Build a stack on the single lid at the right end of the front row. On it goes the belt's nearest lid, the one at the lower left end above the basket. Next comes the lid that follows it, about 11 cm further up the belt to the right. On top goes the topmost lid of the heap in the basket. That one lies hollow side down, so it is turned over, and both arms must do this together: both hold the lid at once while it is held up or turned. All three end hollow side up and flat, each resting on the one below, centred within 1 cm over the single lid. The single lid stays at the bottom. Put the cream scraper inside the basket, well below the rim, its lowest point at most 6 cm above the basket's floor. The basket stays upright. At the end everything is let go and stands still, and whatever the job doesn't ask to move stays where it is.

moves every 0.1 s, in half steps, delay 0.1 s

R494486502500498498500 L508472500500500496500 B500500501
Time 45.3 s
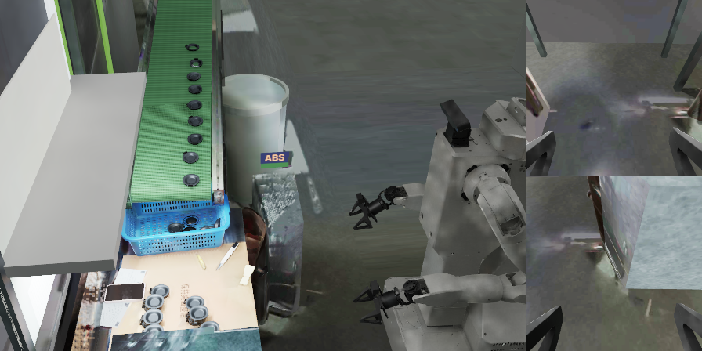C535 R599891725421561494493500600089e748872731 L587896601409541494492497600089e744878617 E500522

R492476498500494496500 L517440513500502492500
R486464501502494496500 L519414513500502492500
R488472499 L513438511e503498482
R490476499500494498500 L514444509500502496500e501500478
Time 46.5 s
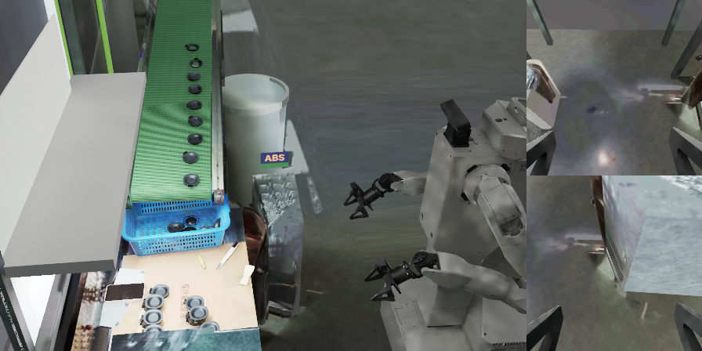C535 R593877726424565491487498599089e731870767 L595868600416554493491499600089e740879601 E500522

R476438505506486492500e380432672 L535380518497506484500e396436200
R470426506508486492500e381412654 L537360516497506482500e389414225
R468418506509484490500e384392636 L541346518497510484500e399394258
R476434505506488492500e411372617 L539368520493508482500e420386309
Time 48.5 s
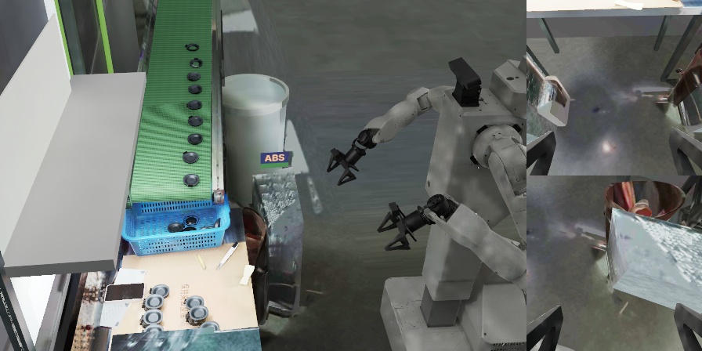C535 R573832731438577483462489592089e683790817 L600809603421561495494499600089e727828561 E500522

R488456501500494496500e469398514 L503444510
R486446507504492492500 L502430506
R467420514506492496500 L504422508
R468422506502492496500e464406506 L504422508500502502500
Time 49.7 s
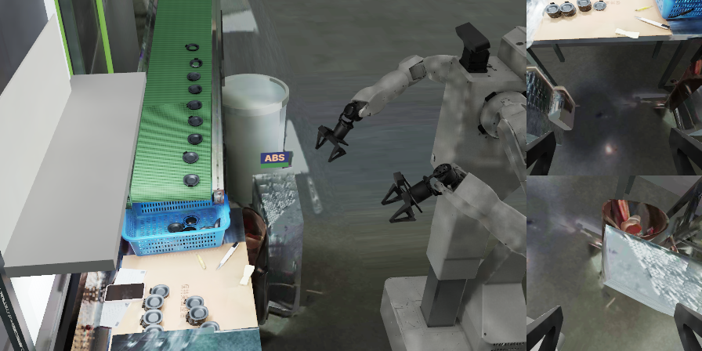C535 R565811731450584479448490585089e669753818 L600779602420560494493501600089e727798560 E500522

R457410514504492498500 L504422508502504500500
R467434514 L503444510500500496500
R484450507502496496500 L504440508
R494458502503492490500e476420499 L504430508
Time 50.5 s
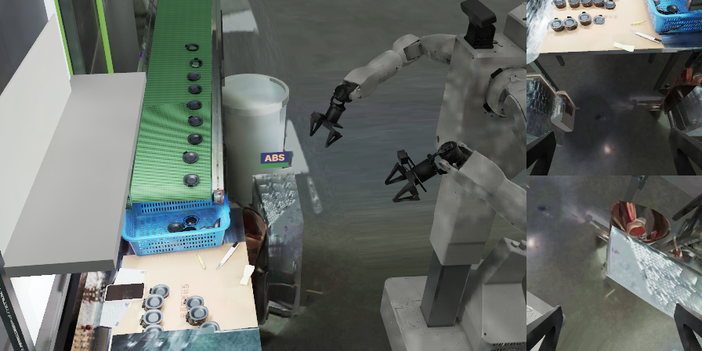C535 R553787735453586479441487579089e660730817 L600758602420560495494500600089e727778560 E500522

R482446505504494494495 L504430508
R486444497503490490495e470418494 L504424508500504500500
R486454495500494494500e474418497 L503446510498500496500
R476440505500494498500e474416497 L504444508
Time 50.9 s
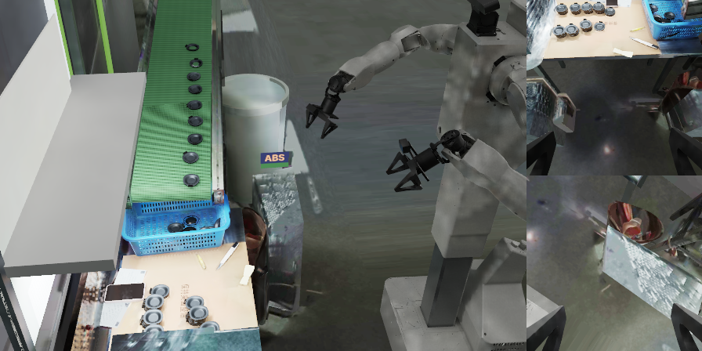C535 R552782735459589479436488576084e656718816 L600748602420560495494501600089e727768560 E500522

R469428508502494496500 L504430508
R480444505 L503450510
R492470500 L503472510
R506494492 L504486508e498490498
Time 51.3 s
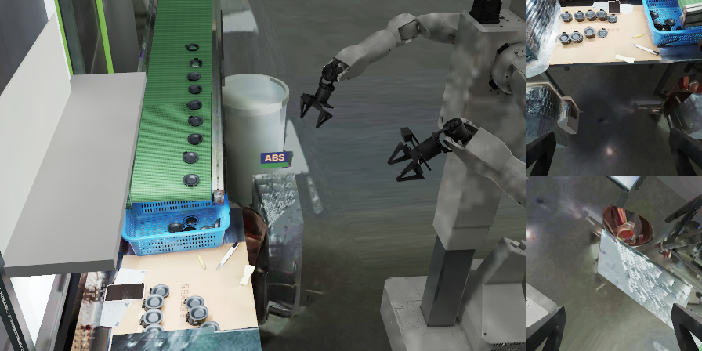C535 R546771737458588480435486575084e652708815 L600740602420560493493501600089e727760561 E500522

R514512495 L504494508e498504494
R512512495e502508502 L504498508e496510492
R506506498e502510504 L504500506e496512492
Re502508504 L502500504e496514492
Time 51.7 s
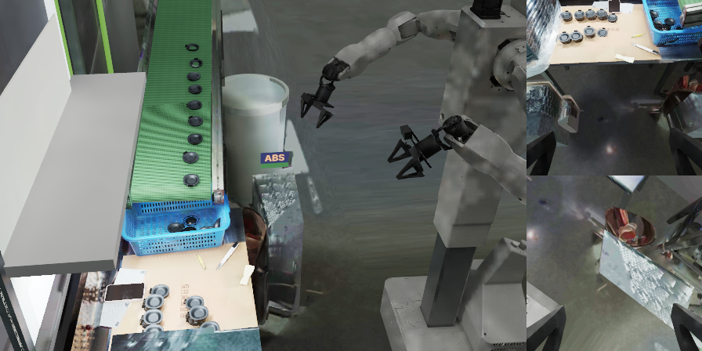C535 R548773736460589479434488575084e652707815 L600740603421561494493501600089e727758562 E500522

Re500508504 Le495514490
Re500508504 Le495514490
Re500508504 Le495514490
Re500506504 Le495514490
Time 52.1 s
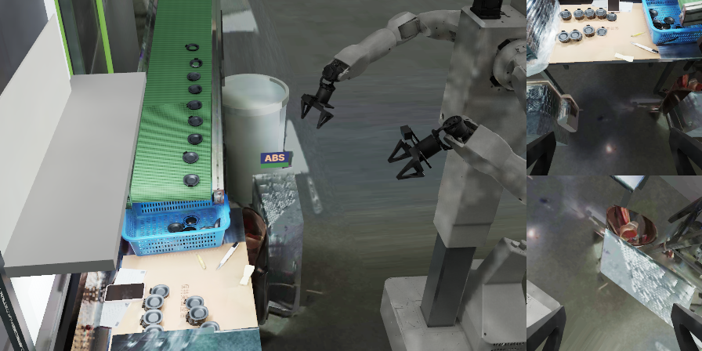C535 R548773736461589479434488575084e652707815 L600740603421561494493501600089e727758562 E499524

Le495514490
R500496500e500506506 Le495514490
R500496500e500506504 Le495514490
Re500506504 Le495514490
Re500506504 Le495514490
Re500506504 Le495514490
Re500506504 Le495514490
Re500506504 Le495514490
Re500506504 Le495514490
Re500506504 Le495514490
Re500506504 Le495514490
Re500506504 Le495514490
Re500506504 Le495514490
Re500506504 Le495514490
R500496500 E472690
E472690
E485647
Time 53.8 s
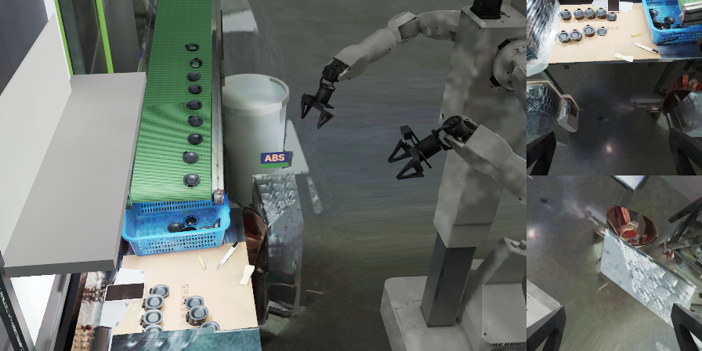C535 R548773736461589479434488575084e652707815 L600740603421561494493501600089e727758562 E497538

E499573
E500517
hold
hold
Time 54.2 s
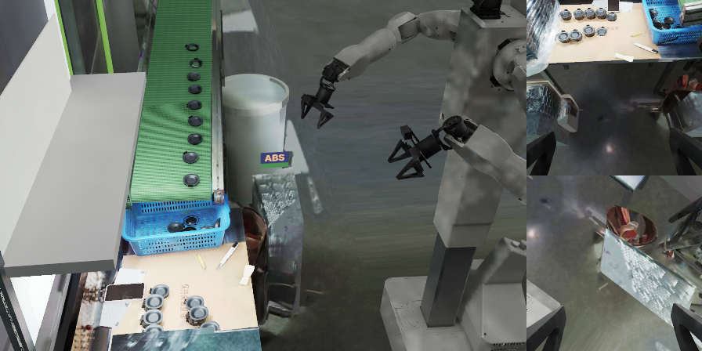C535 R548773736461589479434488575084e652707814 L600740603421561494493501600089e727758562 E494561

B505502500
B509504500
B514505500
B517507500
B519507500
B519508500
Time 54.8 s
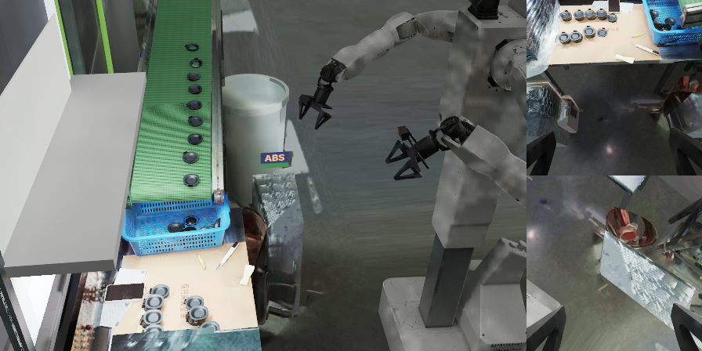C535 R545773735461590479434489575084e649707813 L597740602421561494493501600089e724758560 E494561

B519508500
B519508500
B519508500
B519508500
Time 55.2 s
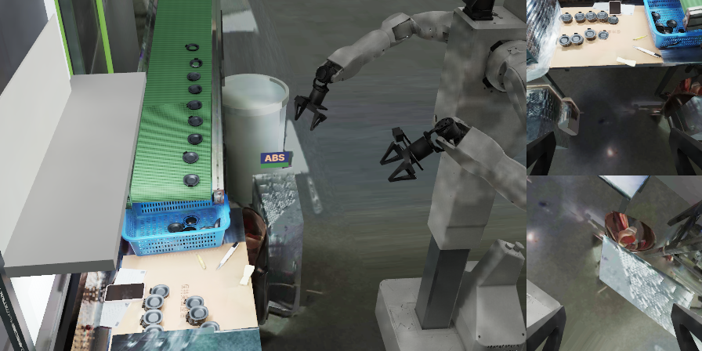C535 R540773733461590479434489575084e644707811 L592740600421561494493501600089e719758558 E494561

B519508500
B519508500
B519508500
B519508500
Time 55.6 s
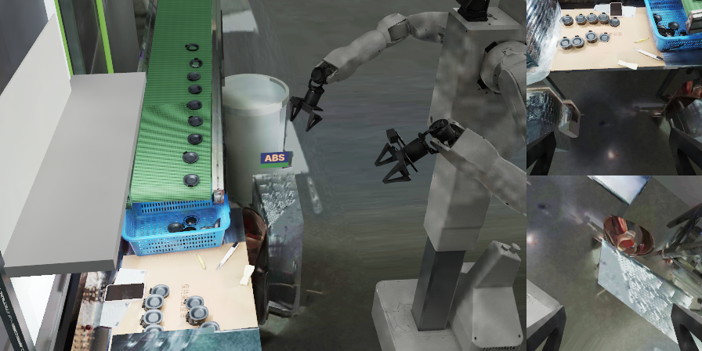C535 R535773730461590479434489575084e640707809 L588740598421561494493501600089e715758556 E494561

B519508500
B519508500
B519507500
B519507500
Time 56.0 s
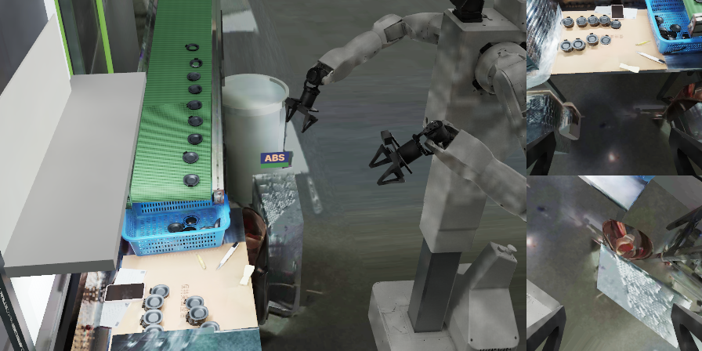C535 R531773728461590479434489575084e635707807 L583740596421561494493501600089e710758554 E494561

B519507500
R500496500 B519508500
B518508500
B518508500
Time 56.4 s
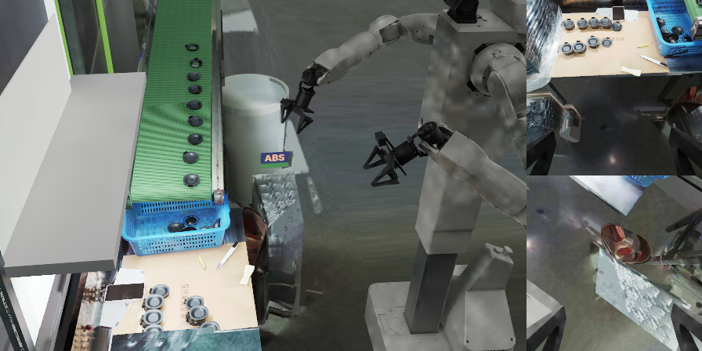C535 R526773726461590479434489575084e630707805 L578740594421561494493501600089e706758552 E494561

B518508500
B519508500
B519508500
B519508500
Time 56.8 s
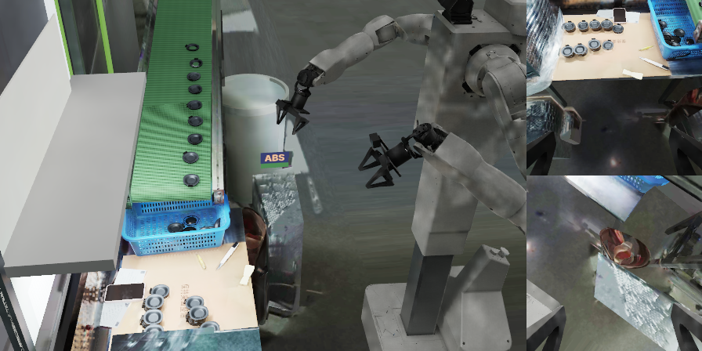C535 R522773724461590479434489575084e626707803 L574740592421561494493501600089e701758550 E494561

B519508500
B519508500
B519508500
B519508500
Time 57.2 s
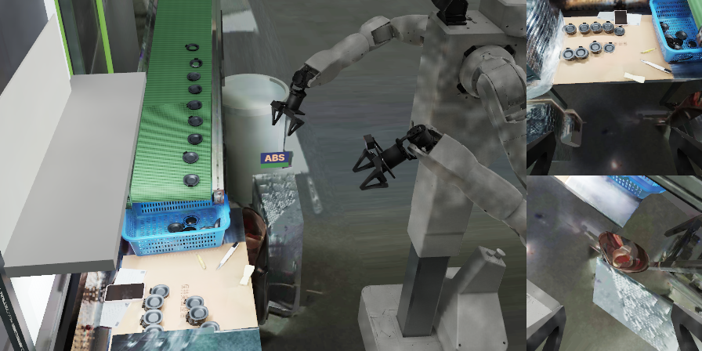C535 R517773722461590479434489575084e621707801 L569740589421561494493501600089e696758548 E494561

B519508500
B519508500
B519508500
B519508500
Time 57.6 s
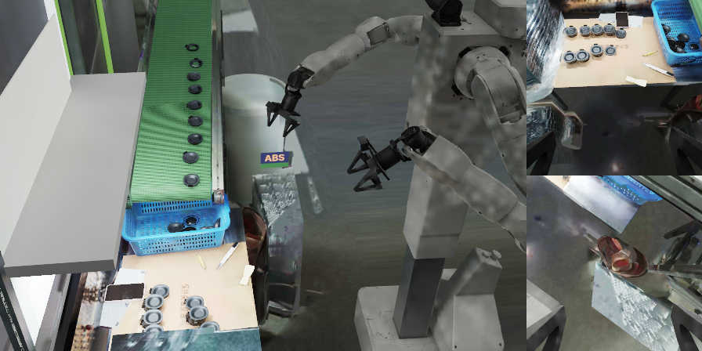C535 R512773720461590479434489575084e617707799 L565740587421561494493501600089e692758546 E494561

B519507500
B519507500
B519507500
B519508500
